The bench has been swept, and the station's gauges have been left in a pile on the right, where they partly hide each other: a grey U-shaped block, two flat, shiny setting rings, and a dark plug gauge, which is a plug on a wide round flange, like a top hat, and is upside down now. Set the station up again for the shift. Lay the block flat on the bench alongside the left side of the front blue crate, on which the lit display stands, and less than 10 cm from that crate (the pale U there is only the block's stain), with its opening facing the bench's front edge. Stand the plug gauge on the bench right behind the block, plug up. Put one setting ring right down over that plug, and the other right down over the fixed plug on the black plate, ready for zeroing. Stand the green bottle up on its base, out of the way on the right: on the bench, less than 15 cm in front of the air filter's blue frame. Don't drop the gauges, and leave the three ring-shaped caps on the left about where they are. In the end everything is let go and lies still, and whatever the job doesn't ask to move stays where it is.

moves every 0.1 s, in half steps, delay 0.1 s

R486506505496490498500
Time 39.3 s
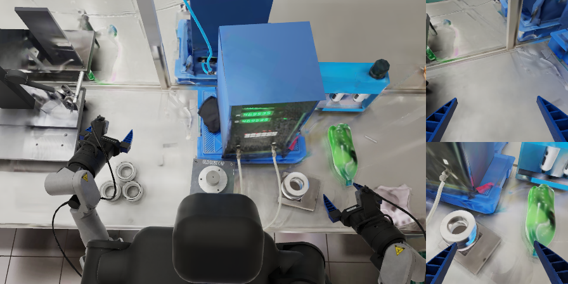C569 R601772310472559576594499535103e591727200 L419772364524554581596500472102e421770257

R475510510494482496500
R449520519487464493500
R427532525483450489500
R414536532483442487500
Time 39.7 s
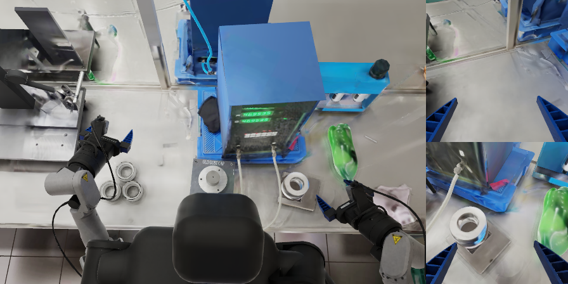C569 R594775313461565566586499552103e597725205 L419772364524554581596500472102e421770257

R410540530485442489500
R427532523489454491500
R447524516491468493500
R474512508496484496500
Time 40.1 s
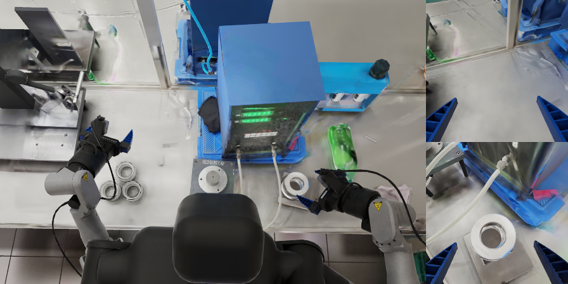C569 R578782318447573543562500578103e609723222 L419772364524554581596500472102e421770257

R492504503
hold
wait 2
R498510502
R496520504
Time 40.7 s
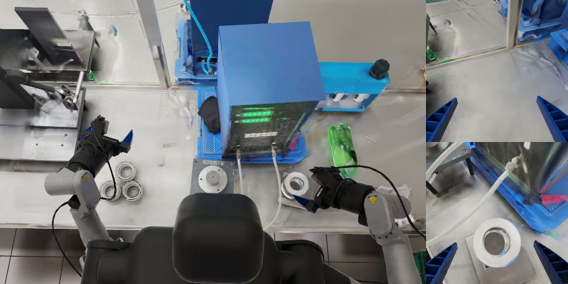C569 R576783318446574539559500581103e611723226 L419772364524554581596500472102e421770257

R493538509
R489550511
R487550511
R487542511
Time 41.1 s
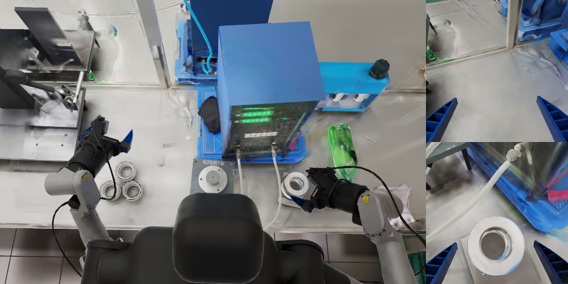C569 R574791320446575539558500581103e610726228 L419772364524554581596500472102e421770257

R488530507
R492522505
R496510504500500500466
R498502502500500500466
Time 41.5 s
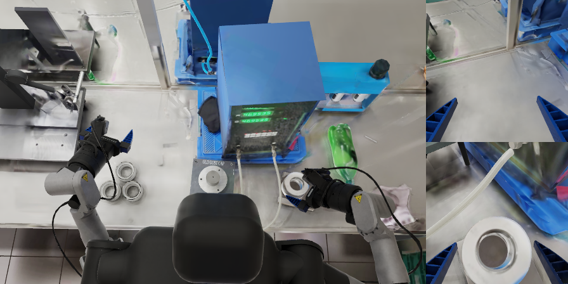C569 R573797321446574539558500581096e610729229 L419772364524554581596500472102e421770257

R500500502500500500479
R500500502500500500485
R500500502500500500485
R500500500500500500485
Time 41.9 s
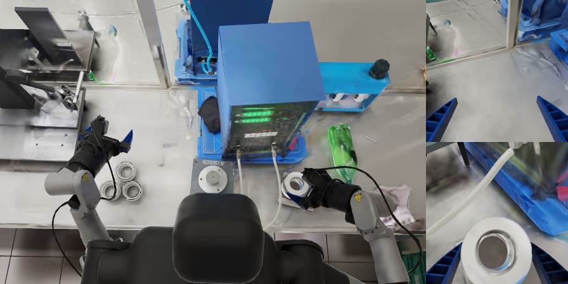C569 R572797321446575539558500581084e610729230 L419772364524554581596500472102e421770257

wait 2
R500486500
R500474500
R500442504
R502418506
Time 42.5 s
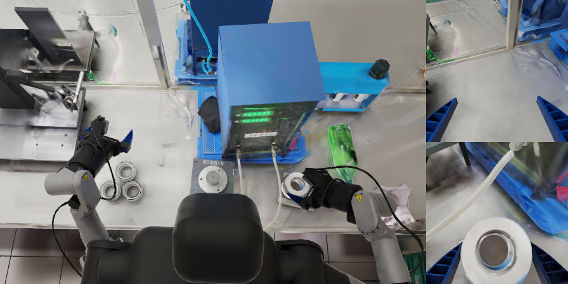C569 R573794320446575538558501581084e610728229 L419772364524554581596500472102e421770257

R484408507504496504490
R464410506504492506490
R426414505505484510490
R400418507507480512490
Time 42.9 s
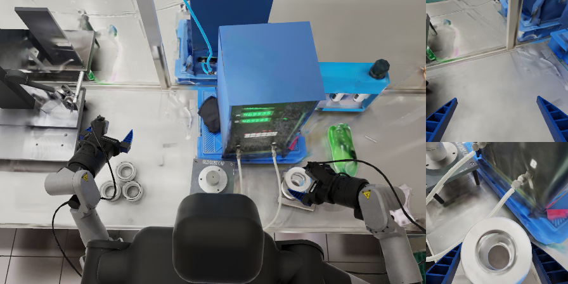C569 R567778321442573536555503583084e613722231 L419772364524554581596500472102e421770257

R382418504507476516490
R380420504505476516490
R376438506507478512490
R374454508507480510490
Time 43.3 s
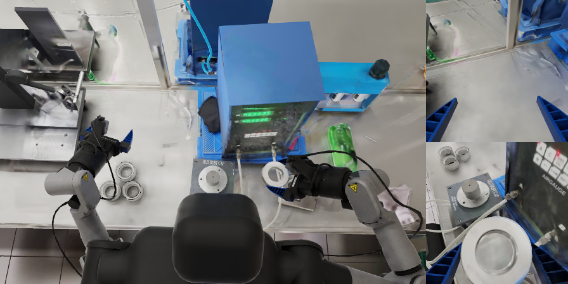C569 R545763321430566528542506591084e615720241 L419772364524554581596500472102e421770257

R370488507506482504490
R368510511508486497490
R364524503506486498490
R364526503506486498490
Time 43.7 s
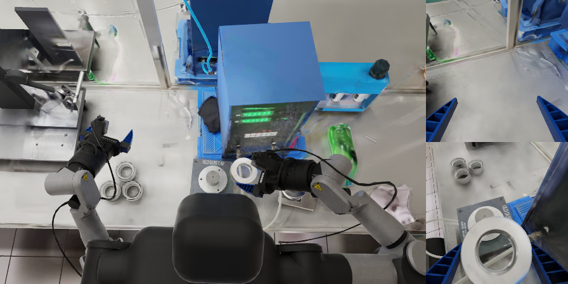C569 R520764323428566524534503594084e615721258 L419772364524554581596500472102e421770257

R388530501504488500490
R414532500504490502490
R454530501
R478520497
